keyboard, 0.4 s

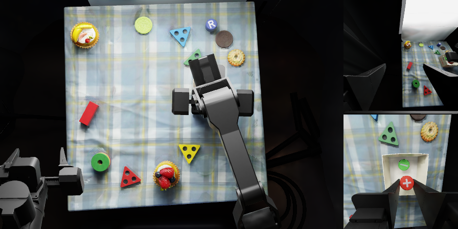R 93 1294 96, 2 99 10, 100 -1 -3, 23. L -268 1073 -25, -2 66 75, 100 0 2, 86. Camera 1353, 0 100 5, 100 0 0

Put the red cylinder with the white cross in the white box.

R> f22 s2 x8
